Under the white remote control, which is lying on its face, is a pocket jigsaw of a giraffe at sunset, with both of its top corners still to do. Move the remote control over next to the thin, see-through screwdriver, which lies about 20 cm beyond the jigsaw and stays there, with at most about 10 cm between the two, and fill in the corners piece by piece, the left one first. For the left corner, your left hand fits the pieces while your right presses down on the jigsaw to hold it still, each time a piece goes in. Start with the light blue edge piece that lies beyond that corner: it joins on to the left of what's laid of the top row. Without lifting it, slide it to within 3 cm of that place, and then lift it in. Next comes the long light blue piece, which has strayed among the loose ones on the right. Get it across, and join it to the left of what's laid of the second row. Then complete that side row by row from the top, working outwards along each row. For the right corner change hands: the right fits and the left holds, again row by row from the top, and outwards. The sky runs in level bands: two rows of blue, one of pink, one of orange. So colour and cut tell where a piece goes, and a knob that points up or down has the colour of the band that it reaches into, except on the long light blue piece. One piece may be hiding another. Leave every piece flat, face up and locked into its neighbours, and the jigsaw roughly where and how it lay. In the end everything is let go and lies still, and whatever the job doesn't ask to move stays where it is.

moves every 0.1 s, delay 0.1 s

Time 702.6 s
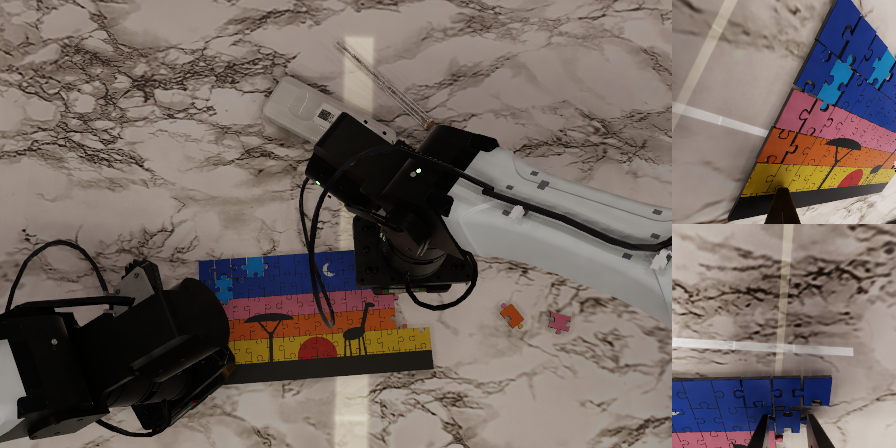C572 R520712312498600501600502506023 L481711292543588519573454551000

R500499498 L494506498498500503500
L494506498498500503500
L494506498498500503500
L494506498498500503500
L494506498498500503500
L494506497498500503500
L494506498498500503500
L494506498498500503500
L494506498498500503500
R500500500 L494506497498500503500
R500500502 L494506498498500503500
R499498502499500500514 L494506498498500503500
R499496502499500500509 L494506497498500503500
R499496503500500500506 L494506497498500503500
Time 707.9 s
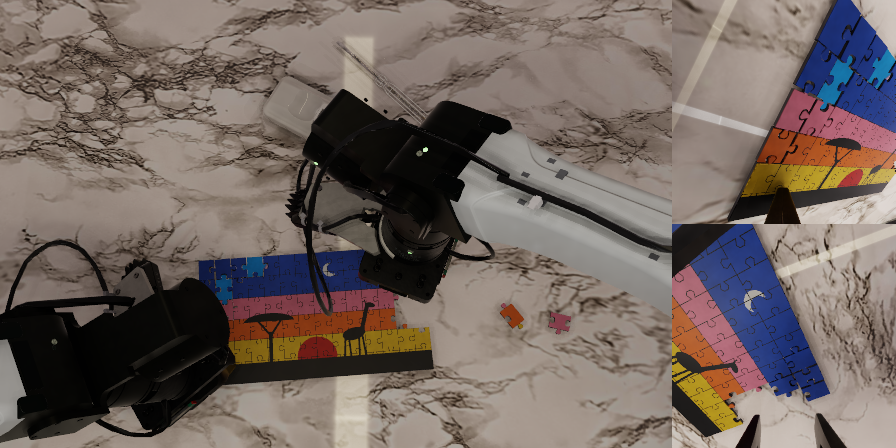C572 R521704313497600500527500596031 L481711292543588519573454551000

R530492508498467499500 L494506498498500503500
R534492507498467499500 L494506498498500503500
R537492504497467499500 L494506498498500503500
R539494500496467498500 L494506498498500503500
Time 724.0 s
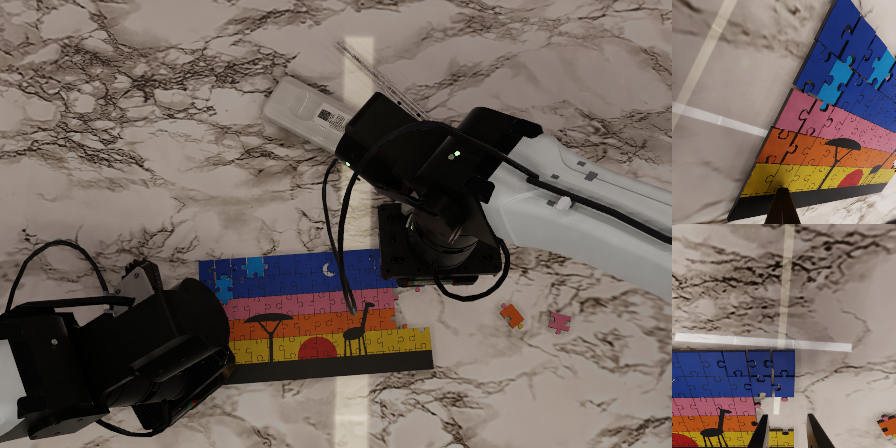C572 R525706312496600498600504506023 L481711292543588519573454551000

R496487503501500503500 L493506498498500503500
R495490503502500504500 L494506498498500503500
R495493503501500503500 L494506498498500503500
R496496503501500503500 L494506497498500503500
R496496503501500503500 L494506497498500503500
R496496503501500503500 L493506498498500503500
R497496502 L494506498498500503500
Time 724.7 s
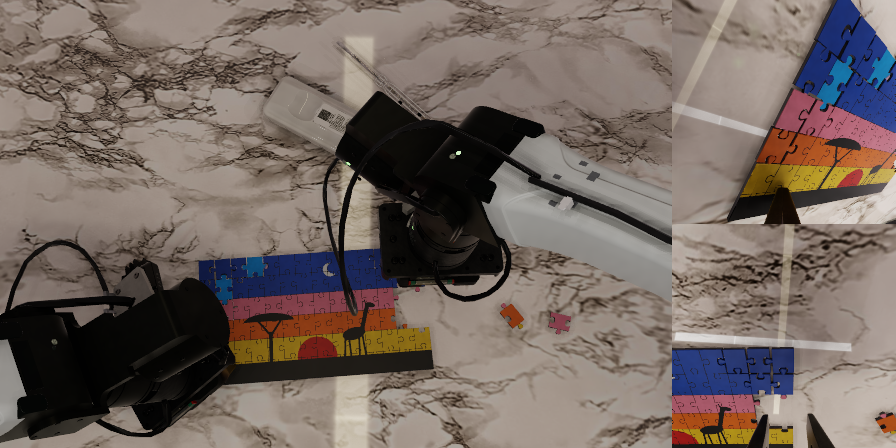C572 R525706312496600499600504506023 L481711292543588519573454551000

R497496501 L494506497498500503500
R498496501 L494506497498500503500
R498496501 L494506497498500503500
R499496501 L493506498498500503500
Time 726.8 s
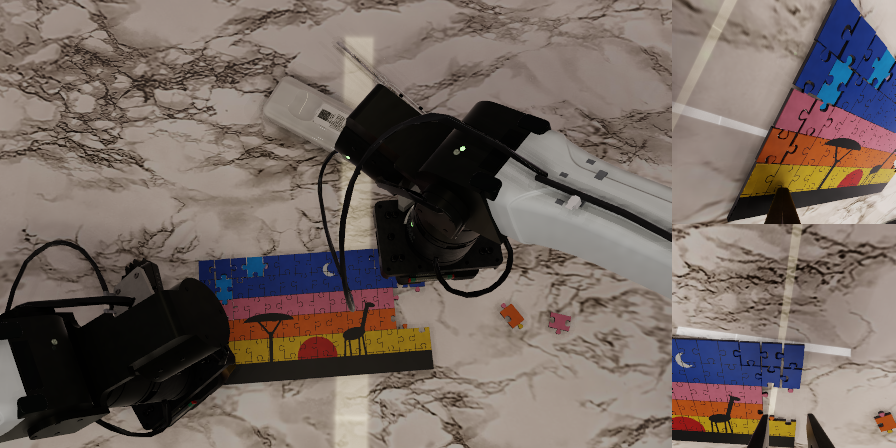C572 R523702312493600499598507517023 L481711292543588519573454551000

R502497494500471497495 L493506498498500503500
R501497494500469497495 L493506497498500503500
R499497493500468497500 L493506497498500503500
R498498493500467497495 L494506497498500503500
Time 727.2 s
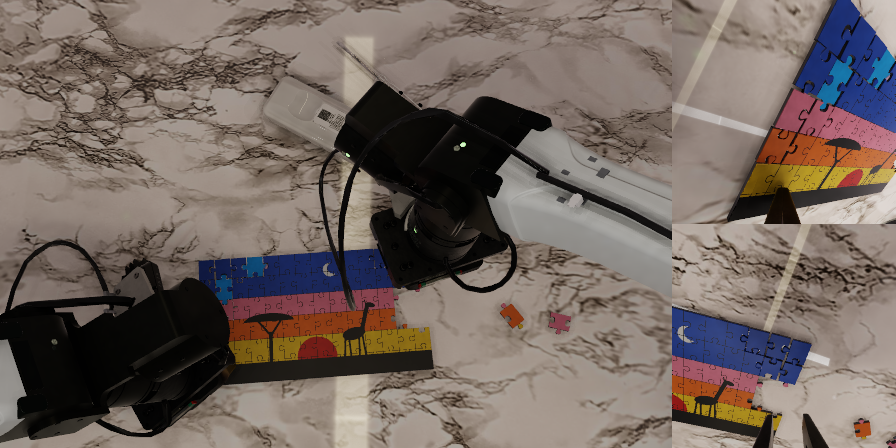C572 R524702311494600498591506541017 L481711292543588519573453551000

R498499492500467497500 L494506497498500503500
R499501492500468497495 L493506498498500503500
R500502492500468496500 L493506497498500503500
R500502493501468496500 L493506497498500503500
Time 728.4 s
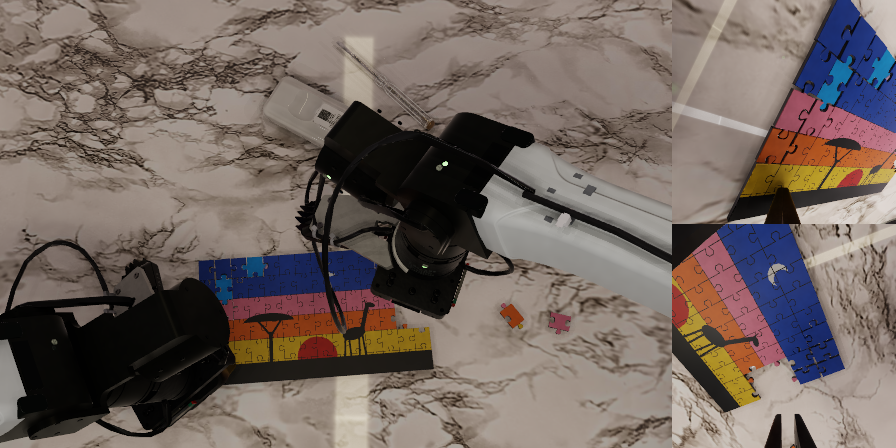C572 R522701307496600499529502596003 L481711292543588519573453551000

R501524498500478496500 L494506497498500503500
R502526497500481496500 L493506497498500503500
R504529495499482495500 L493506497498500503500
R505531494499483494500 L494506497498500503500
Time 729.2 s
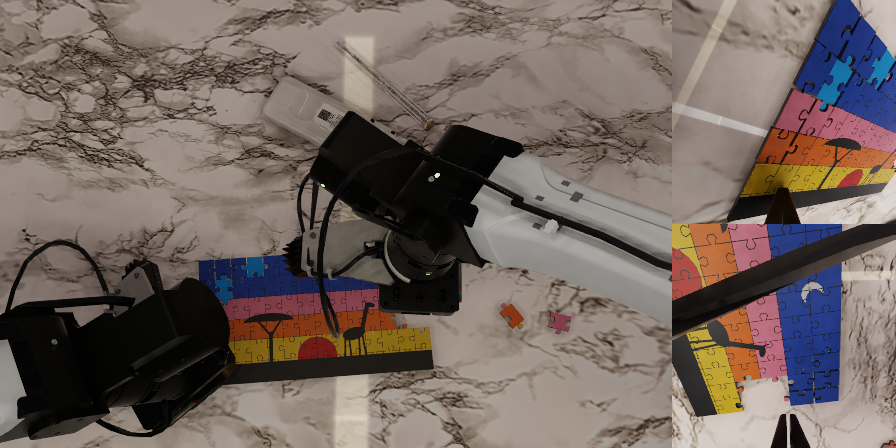C572 R520704308494600502500498600003 L481711292543588519573453551000

R507525493498491494500 L493506497498500503500
R507522493497494494500 L493506497498500503500
R507520493497496494500 L493506497498500503500
R507519493497497495500 L493506498498500503500
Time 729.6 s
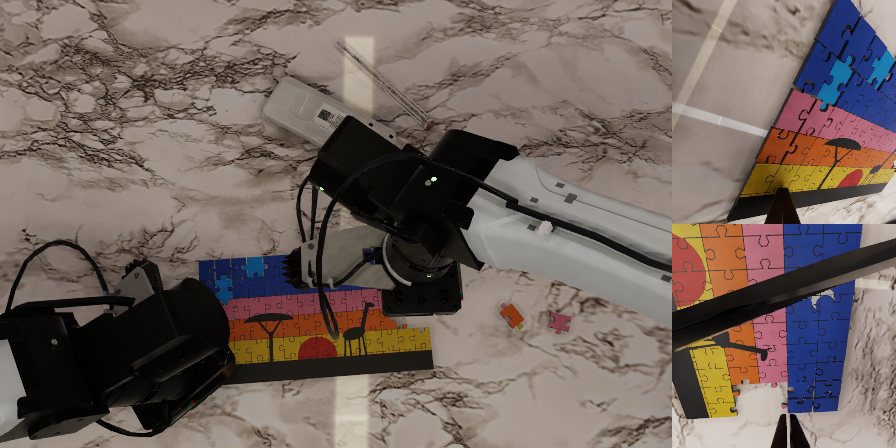C572 R520706308495600502494498600003 L481711292543588519573453551000

R507519493497498495500 L493506497498500504500
R506517494498498495500 L494506497498500503500
R504511495499499496500 L494506497498500503500
R501504498 L493506497498500503500
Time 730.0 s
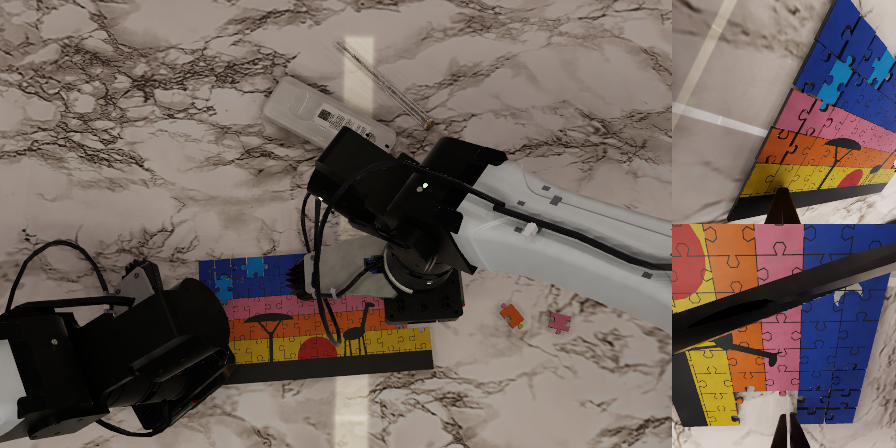C572 R522710306499600499492501600003 L481711292543588519573453551000

L493506497498500504500
L494506498498500503500
L493506497498500503500
L494506497498500503500
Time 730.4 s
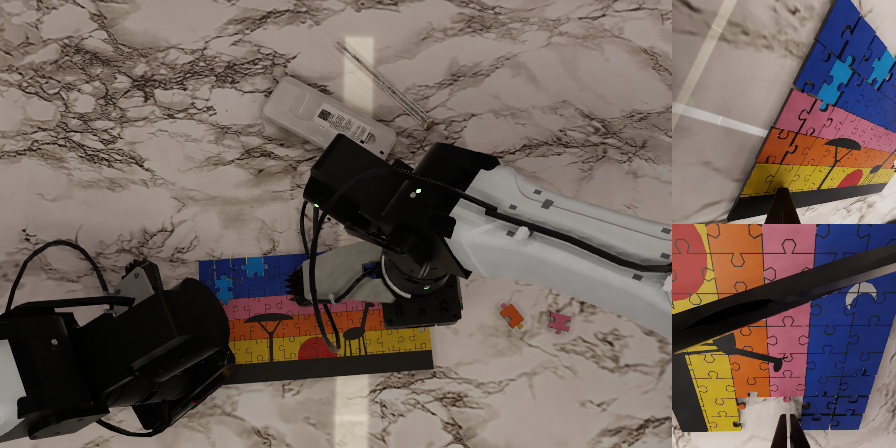C572 R522711306500600500491500600003 L481711292543588519573453551000

L493506497498500503500
R501501501 L493506497498500503500
R502502502 L494506497498500503500
R502504502 L493506497498500503500
R501504502 L493506497498500503500
R500504502 L493506497498500503500
R500504502 L494506498498500503500
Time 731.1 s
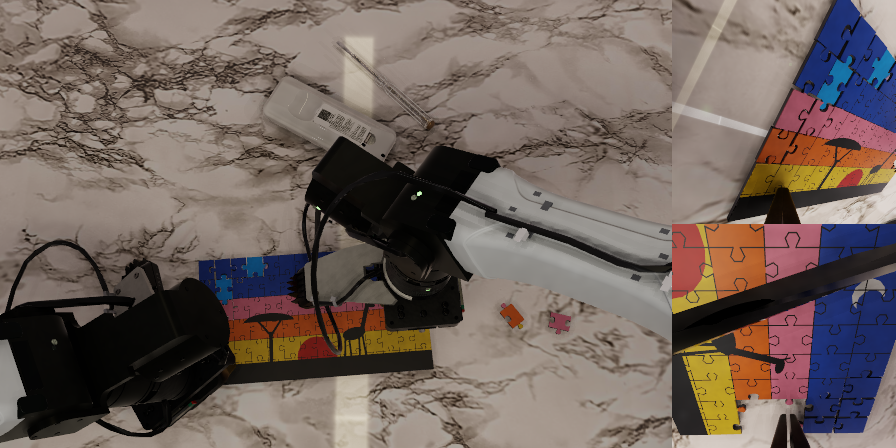C572 R522712306500600500491500600003 L481711292543588519573453551000

R500503502 L494506497498500503500
R501503502 L494506497498500503500
R501503502 L493506497498500503500
R501502502 L494506497498500503500
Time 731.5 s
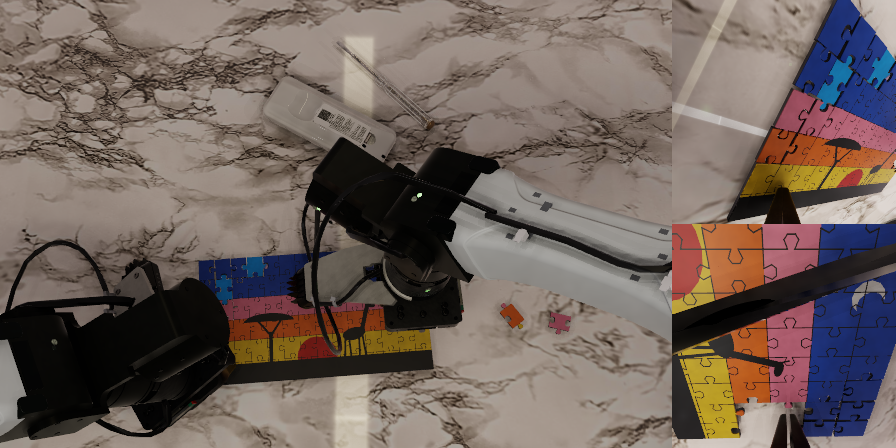C572 R522712306499600500491500600003 L481711292543588519573453551000

R501502502 L493506497498500504500
R500502501 L493506497498500504500
L494506497498500503500
L493506498498500503500
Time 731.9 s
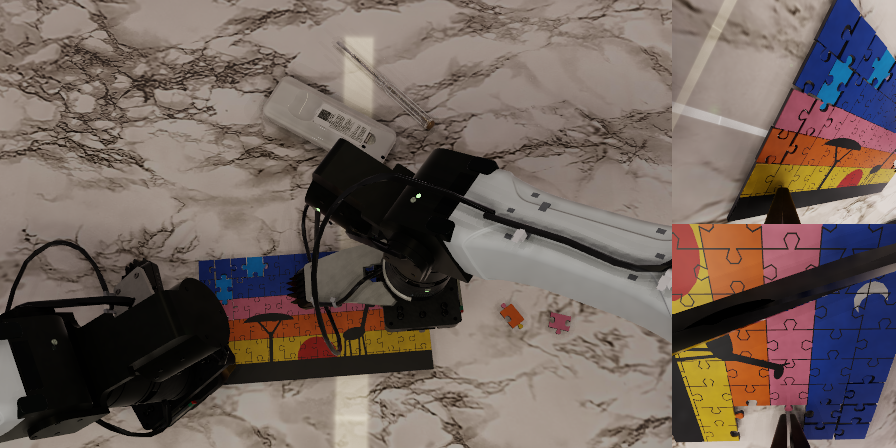C572 R522713306500600500491500600003 L481711292543588519573453551000

L494506497498500503500
L494506497498500503500
L493506497498500503500
L493506497498500504500
L493506497498500504500
L494506497498500503500
L493506497498500503500
R500499500500500501513 L493506497498500504500
R500499500500500501513 L493506497498500504500
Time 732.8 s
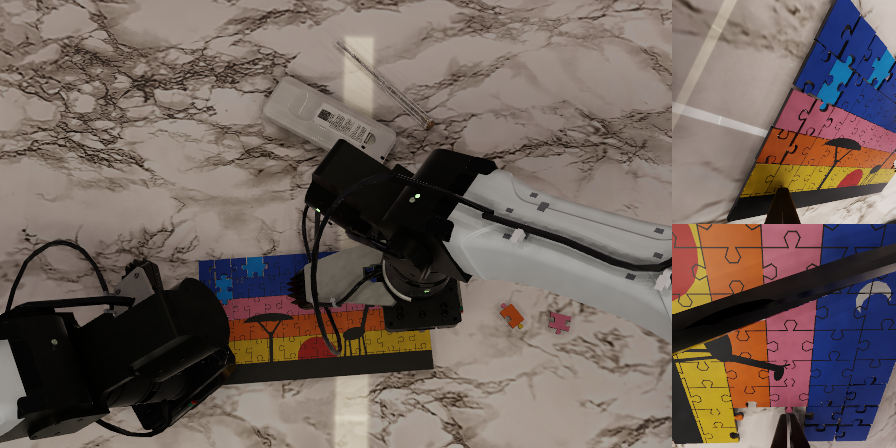C572 R522713306500600500491500600006 L481711292543588519573453551000

R499499500500500501509 L493506497498500503500
L494506497498500503500
L493506497498500504500
L494506497498500503500
L493506497498500503500
L494506497498500503500
L493506497498500503500
L493506497498500504500
L493506497498500503500
L494506497498500503500
L493506497498500503500
L493506497498500503500
L493506497498500504500
L493506497498500504500
L493506497498500503500
L494506497498500503500
L493506497498500504500
R500499500500500500495 L493506497498500504500
R500499500500500500495 L493506497498500503500
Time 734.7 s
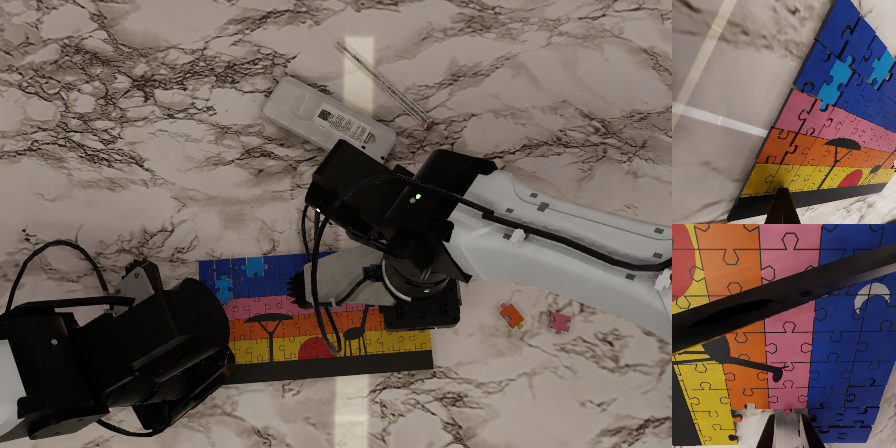C572 R522713306500600500491500600014 L481711292543588519573453551000

R500498500500500500495 L493506497498500503500
R500497500 L494506497498500503500
R500492500 L493506498498500504500
R500487500 L493506497498500504500
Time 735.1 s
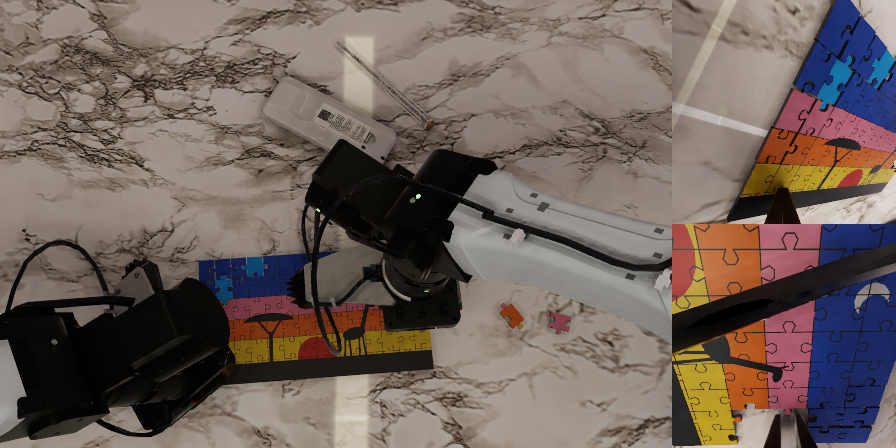C572 R522713306500600500491500600009 L481711292543588519573453551000

R500477500 L493506497498500503500
R499466501 L493506497498500503500
R497468502500523501500 L494506498498500503500
R495474503500547502500 L493506497498500504500
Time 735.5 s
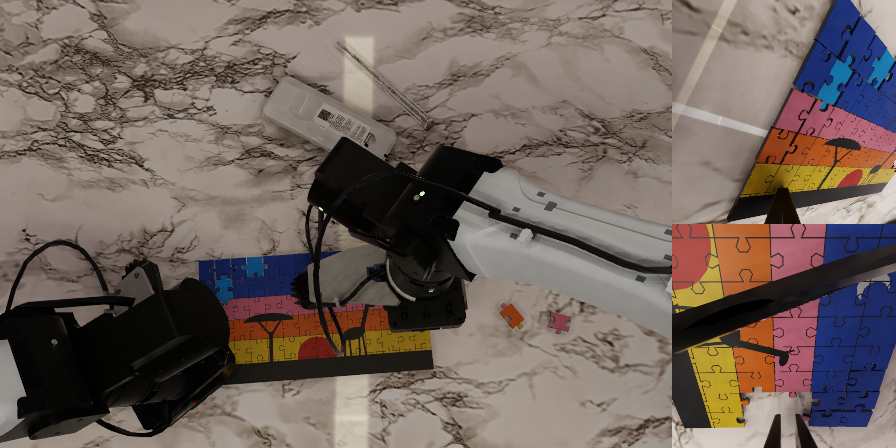C572 R523708306500600500493500600009 L481711292543588519573453551000

R496484502499568501508 L494506497498500503500
R498490501498580501508 L493506497498500503500
R499485506499567501509 L493506497498500503500
R500480512500551501500 L493506497498500504500
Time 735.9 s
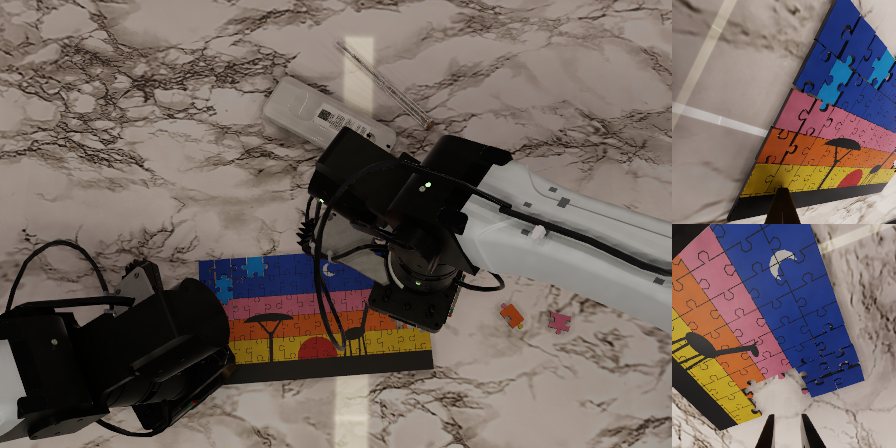C572 R523707306501600499551501586017 L481711292543588519573453551000

R504480521501540501507 L493506498498500503500
R507483527502535501505 L493506497498500503500
R513488532502534501507 L494506497498500503500
R517491534501533500500 L493506497498500504500
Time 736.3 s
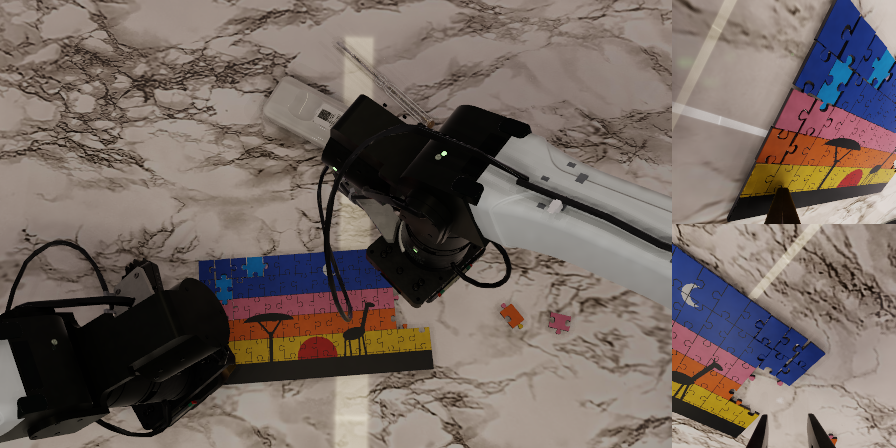C572 R526704312500600499578500562025 L481711292543588519573453551000

R519492536501533500506 L493506497498500503500
R520493537501532500500 L493506497498500503500
R523496534501531499507 L493506497498500504500
R524499532500530498505 L493506497498500504500
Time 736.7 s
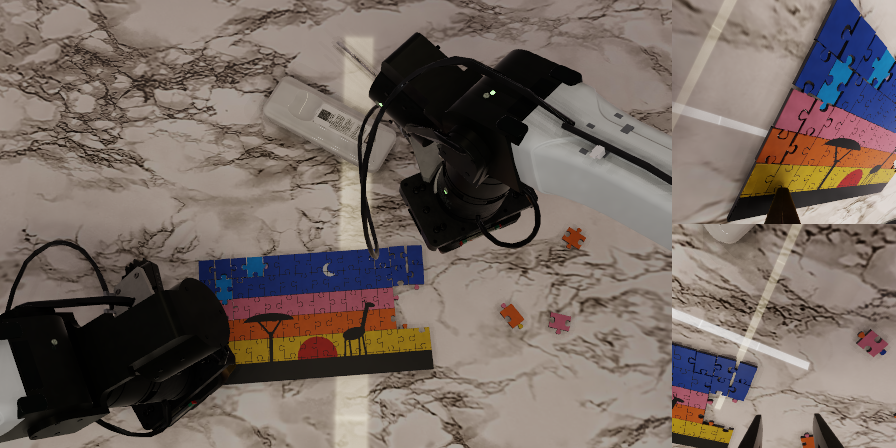C572 R534701323499600501593501536032 L481711292543588519573453551000

R517500522500522498500 L494506497498500503500
R513507519500521497500 L493506497498500503500
R510513515500519497500 L493506497498500503500
R511517516500518497500 L493506497498500504500
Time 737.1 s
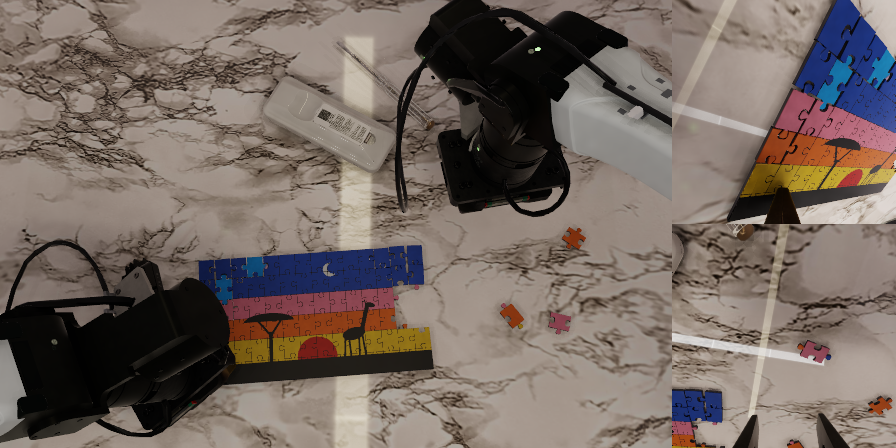C572 R539702329499600500599501516035 L481711292543588519573453551000

R510516515500515497500 L494506497498500504500
R508516514500515498500 L494506497498500503500
R506516511500515497500 L493506497498500503500
R504517509500515497500 L493506497498500503500
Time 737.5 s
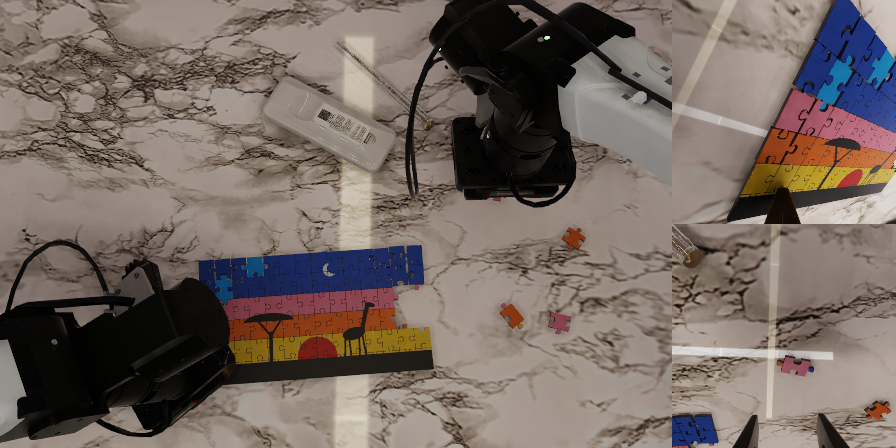C572 R542704332500600499600500502035 L481711292543588519573453551000

R504517509500514497500 L493506497498500504500
R505516509501513497500 L493506497498500504500
R504517507500515497500 L493506497498500504500
R503518505500517497500 L493506497498500503500
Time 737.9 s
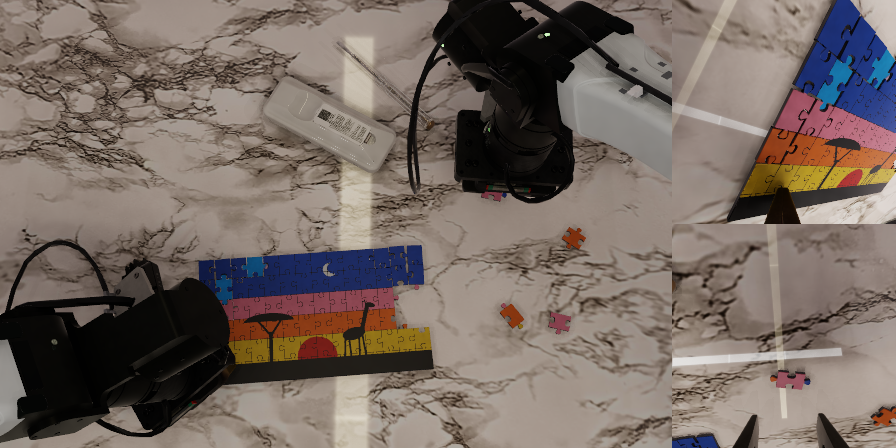C572 R543706334499600500600500491035 L481711292543588519573453551000

R503518503499514497500 L493506497498500504500
R503516501499510497500 L493506497498500504500
R503514501499506497500 L493506497498500504500
R504512501499504496500 L494506498498500503500
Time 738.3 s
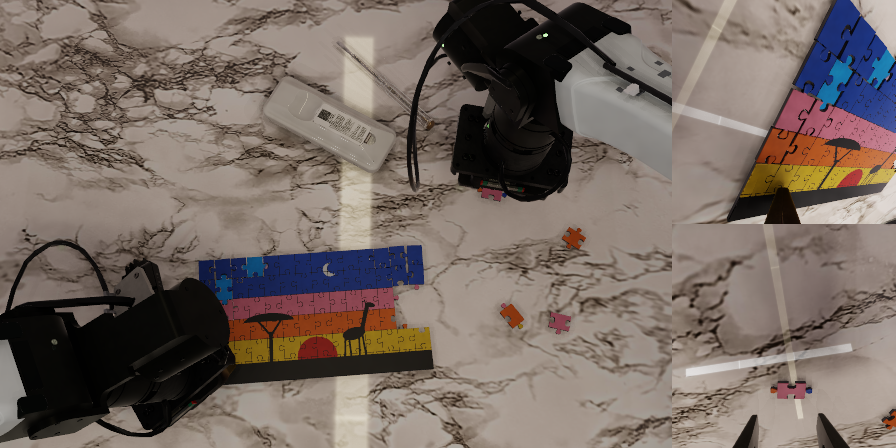C572 R543707334499600500598500482035 L481711292543588519573453551000

R503512501499503496500 L493506497498500504500
R504512501499503496500 L493506497498500503500
R503510501500502497500 L493506497498500503500
R502505502 L493506497498500504500
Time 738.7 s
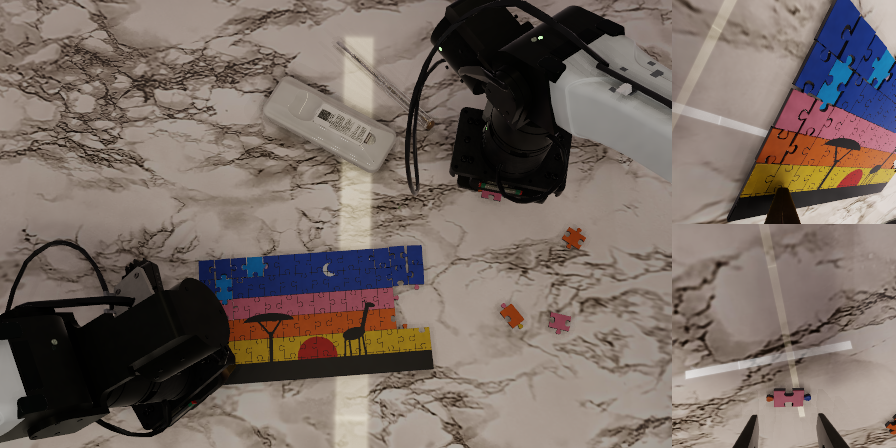C572 R544710334502600498598498480035 L481711292543588519573453551000

L493506497498500504500
L493506497498500503500
L494506498498500503500
L493506497498500504500
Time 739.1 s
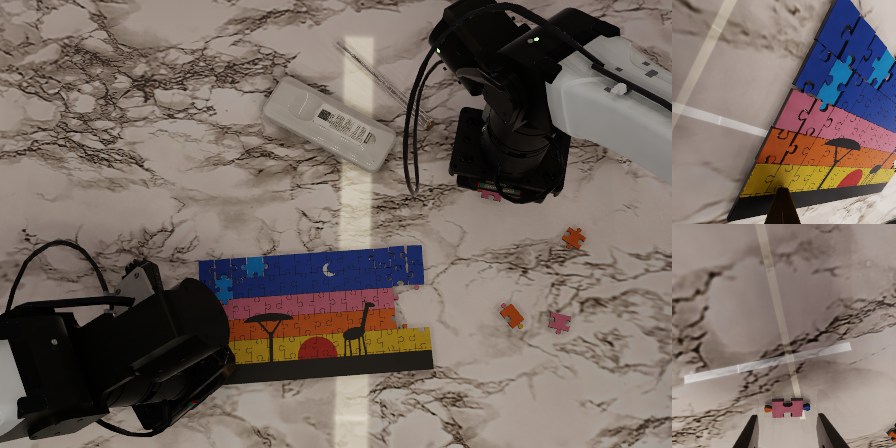C572 R544710335502600500598497479035 L481711292543588519573453551000

L493506497498500504500
L494506497498500503500
L494506497498500503500
L493506497498500503500
L493506497498500504500
L493506497498500504500
R498501499 L493506497498500504500
R497504498 L493506497498500503500
R498506498 L494506497498500503500
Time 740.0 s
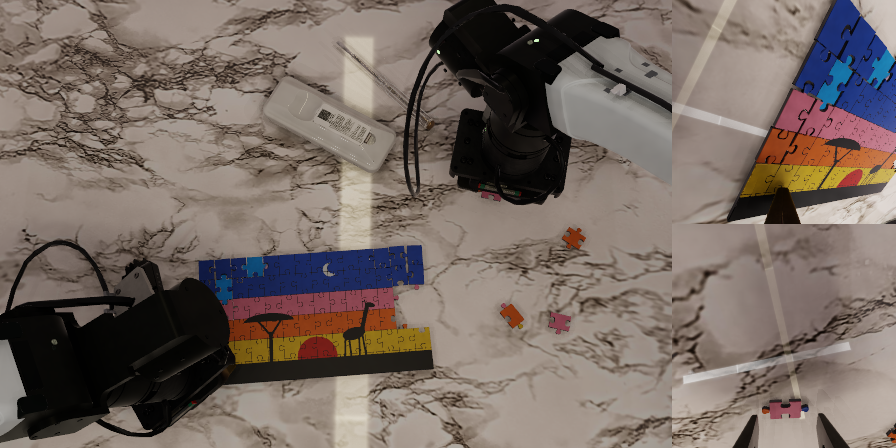C572 R544711335503600499598497479035 L481711292543588519573453551000

R498507499 L493506497498500504500
R498506501 L493506497498500504500
R498505501 L493506498498500504500
R498504500 L493506497498500504500
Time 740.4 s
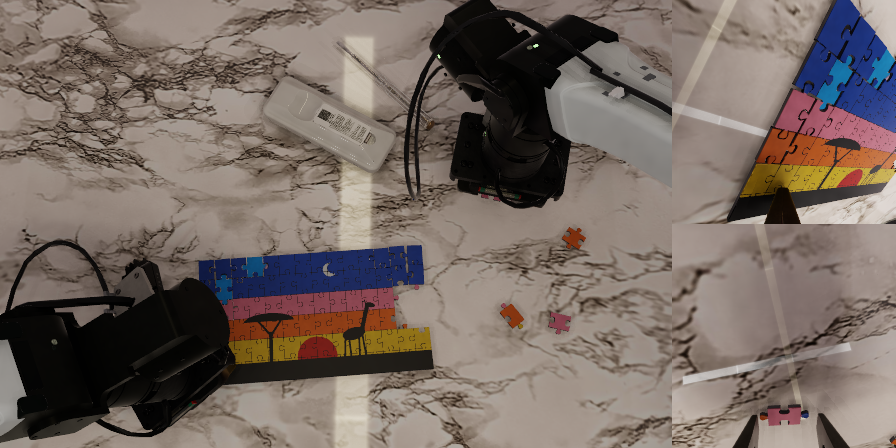C572 R544712335502600500598498479035 L481711292543588519573453551000

R499504500 L493506497498500503500
R499504499 L493506497498500503500
R499504499 L493506497498500504500
R499503499 L493506497498500504500
R500503499 L493506497498500504500
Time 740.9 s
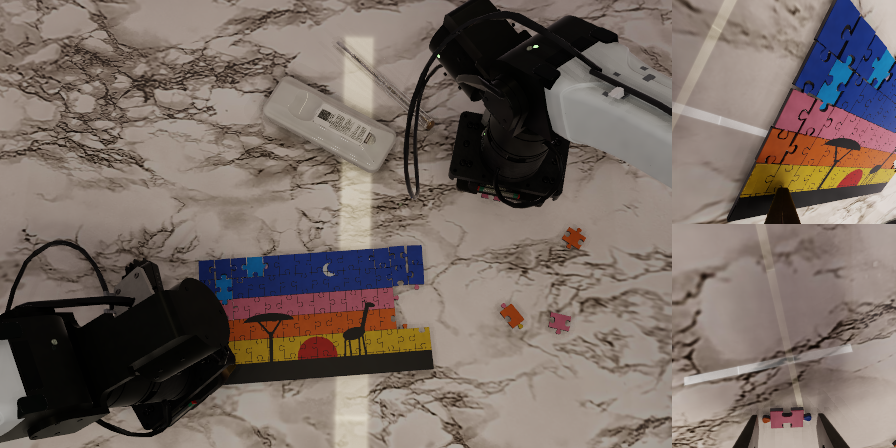C572 R544712335502600500598498479035 L481711292543588519573453551000

R500502499 L493506497498500503500
L493506497498500504500
L493506497498500504500
L493506497498500504500
L493506497498500504500
L493506497498500503500
L493506497498500504500
R500500500499500500495 L494506497498500503500
R500498500499500500495 L493506497498500504500
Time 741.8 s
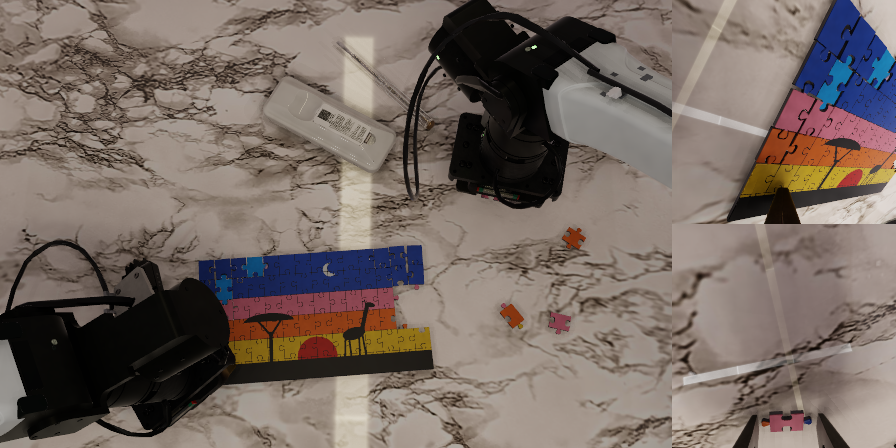C572 R544713335502600500598498479034 L481711292543588519573453551000

R500498500499500500495 L493506497498500504500
R501498500499500499495 L493506497498500503500
R501496500500500499495 L493506497498500503500
R501493500500500499495 L493506497498500504500
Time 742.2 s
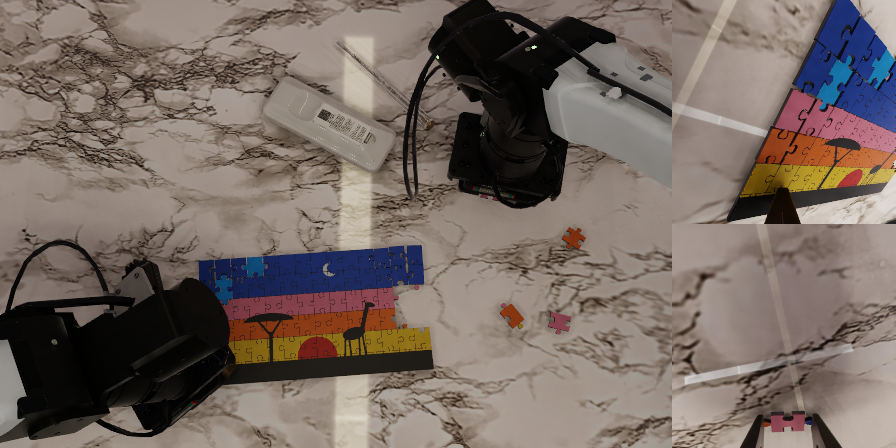C572 R544713335502600500598498479028 L481711292543588519573453551000

R501493500500500499495 L493506497498500504500
R501493500500500499495 L493506497498500503500
R501493501500500499508 L493506497498500504500
R501493501 L493506497498500504500
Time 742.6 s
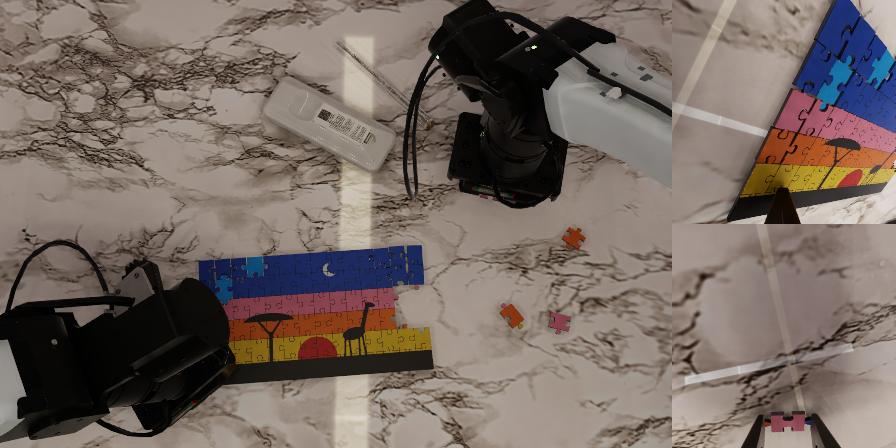C572 R544713335502600500598498479028 L481711292543588519573453551000

R501482501 L493506497498500504500
R499471502 L493506497498500503500
R498473504501476501500 L493506497498500504500
R498480503501453501500 L493506497498500504500
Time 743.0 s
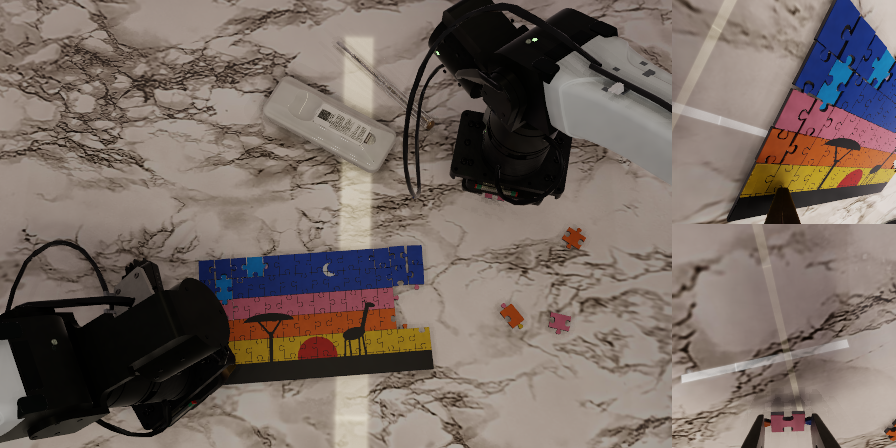C572 R544709334504600498598496480028 L481711292543588519573453551000

R499486502500432501500 L493506497498500504500
R498487503500420502500 L493506497498500503500
R492477501501433503500 L493506497498500504500
R487468499503448504500 L493506497498500504500
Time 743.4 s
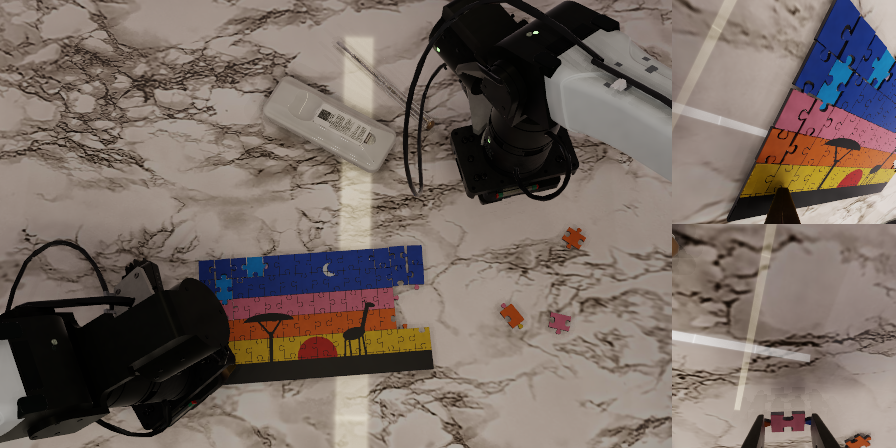C572 R545709333505600496592497540028 L481711292543588519573453551000

R479469492504460504500 L493506497498500504500
R473473485504463504500 L493506497498500504500
R469479477504465504500 L493506497498500504500
R466483473504466504500 L493506497498500503500
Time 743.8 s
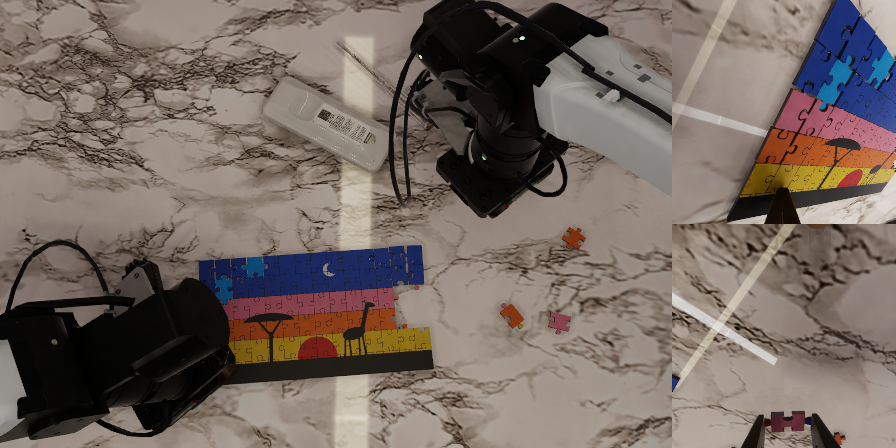C572 R539705328505600497572498569028 L481711292543588519573453551000

R467485471504467504500 L493506497498500504500
R469487468503468504500 L493506497498500504500
R472490466502468504500 L493506497498500504500
R475493465502468504500 L493506497498500504500
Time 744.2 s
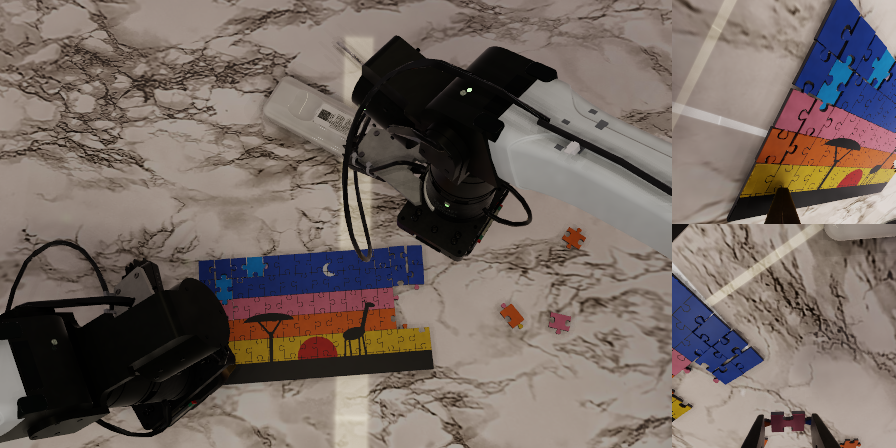C572 R529703318505600500548498588028 L481711292543588519573453551000

R477493467502468504500 L493506497498500504500
R478493470502469505500 L493506497498500504500
R483492482503477506500 L493506497498500504500
R486499489502478506500 L493506497498500504500
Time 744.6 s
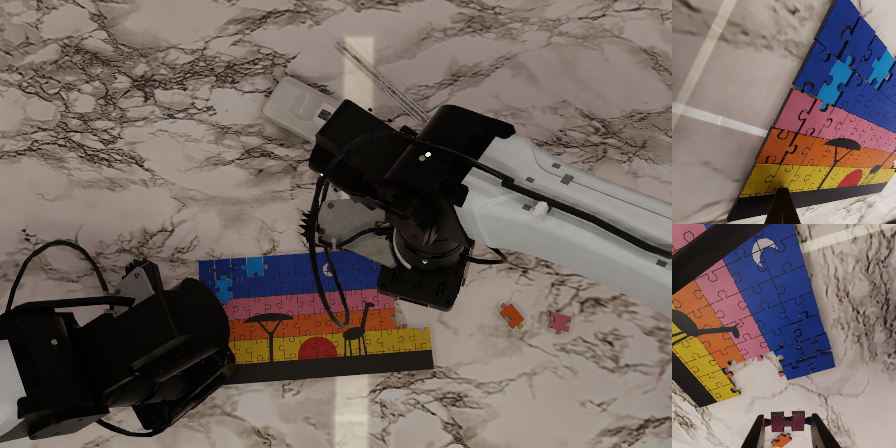C572 R524703308505600500522499598028 L481711292543588519573453551000

R489505494502480506500 L494506497498500503500
R488508495502480506500 L493506497498500504500
R489506495502484505500 L493506497498500503500
R490506497502485505500 L493506497498500504500
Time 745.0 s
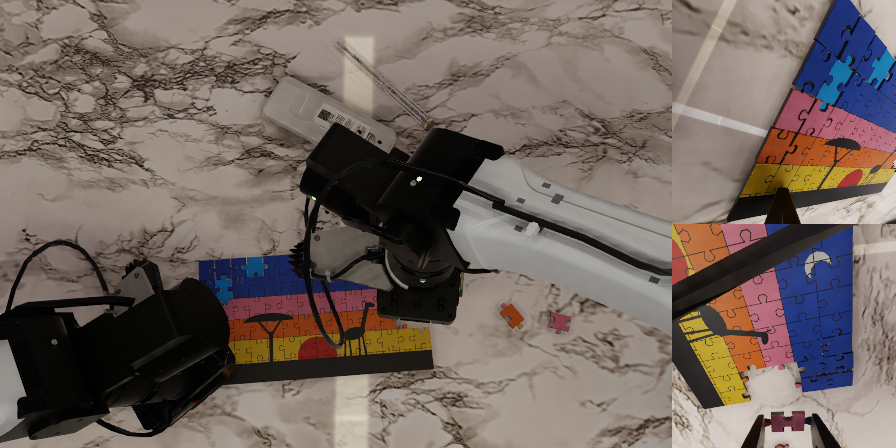C572 R523705306504600501507499600028 L481711292543588519573453551000

R492507500501487505500 L493506497498500504500
R494510501501488504500 L493506497498500504500
R494510501501488504500 L493506497498500504500
R495509500500490504500 L493506497498500504500
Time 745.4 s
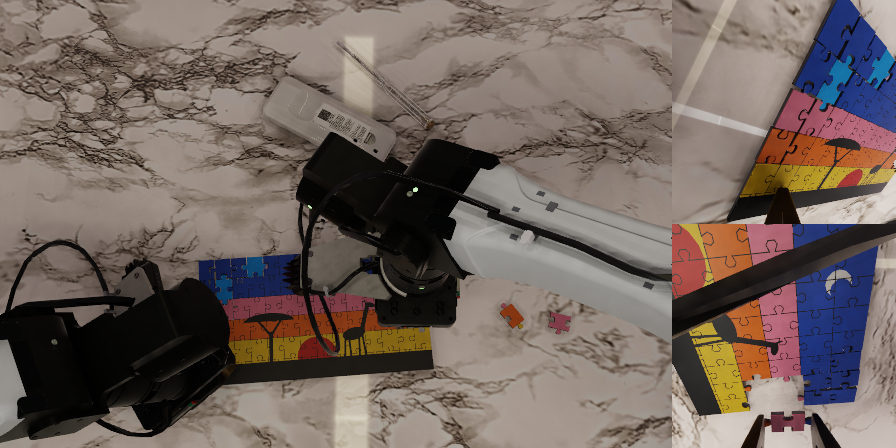C572 R522707306502600502498498600028 L481711292543588519573453551000

R496511500500493503500 L493506497498500504500
R497512501500495503500 L493506497498500504500
R497511500500496503500 L493506497498500504500
R498510500499497502500 L493506497498500503500
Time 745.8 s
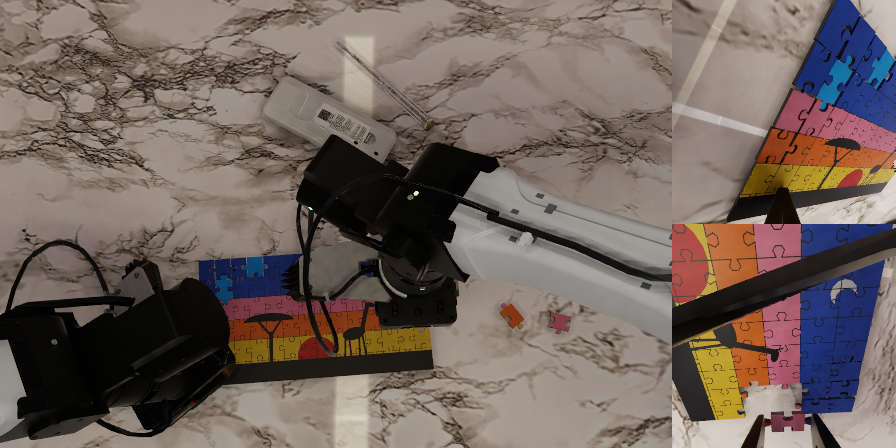C572 R521708306501600503494497600028 L481711292543588519573453551000

R498508500499497502500 L493506497498500504500
R497507500499497502500 L493506497498500504500
R497506500499497502500 L493506497498500504500
R497506500499498503500 L493506497498500504500
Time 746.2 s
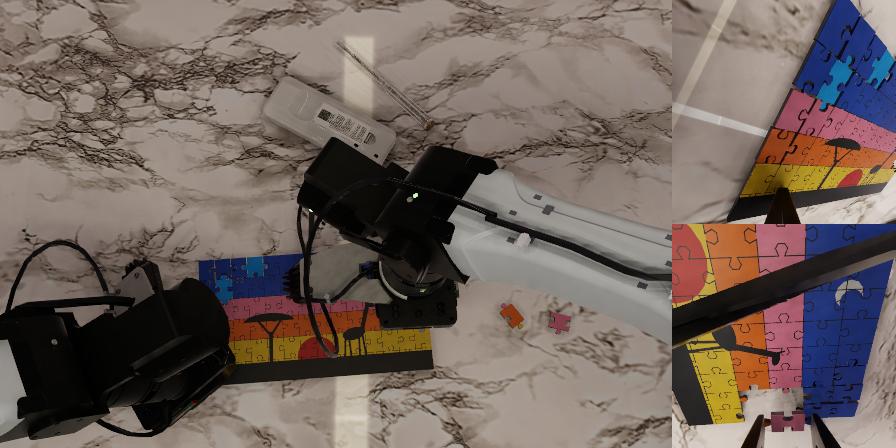C572 R521709306501600503493497600028 L481711292543588519573453551000

R498505500 L493506497498500504500
R499504499 L493506497498500504500
R498502499 L493506497498500504500
L493506497498500504500
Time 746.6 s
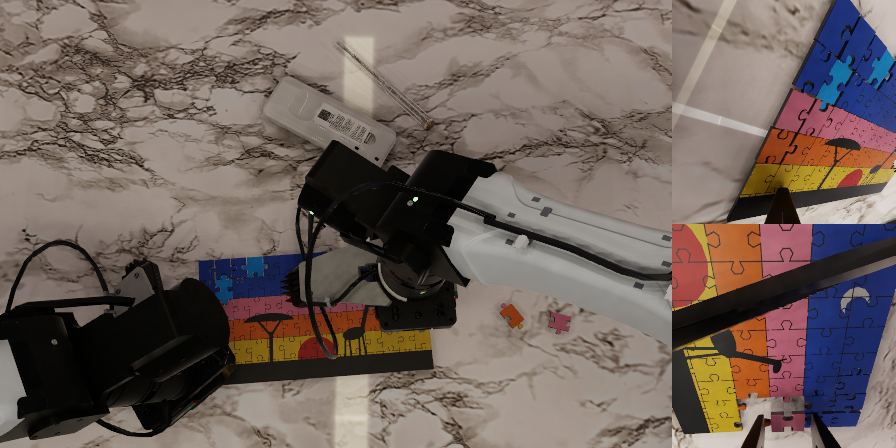C572 R521710306499600503492497600028 L481711292543588519573453551000

L493506497498500504500
L493506497498500504500
L493506497498500504500
L493506497498500504500
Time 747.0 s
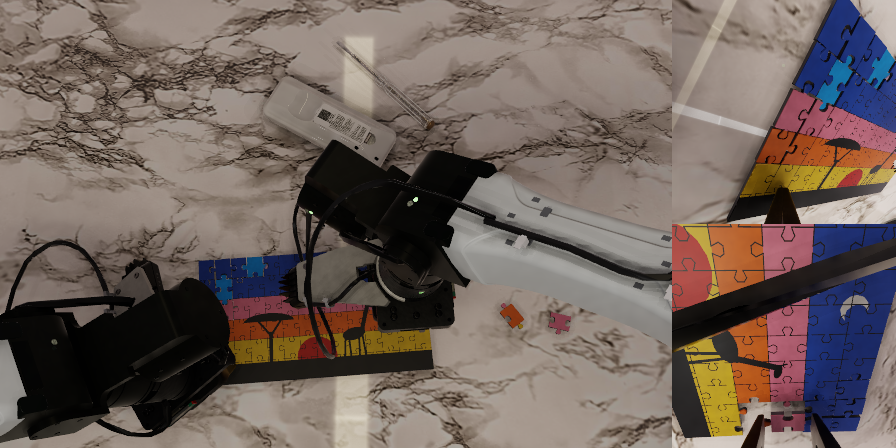C572 R520710306498600502491498600028 L481711292543588519573453551000

L493506497498500504500
R502501501 L493506497498500504500
R503503501 L493506497498500504500
R503504501 L493506497498500504500
R501505501 L493506497498500504500
R499504501 L493506497498500504500
R498504501 L493506497498500504500
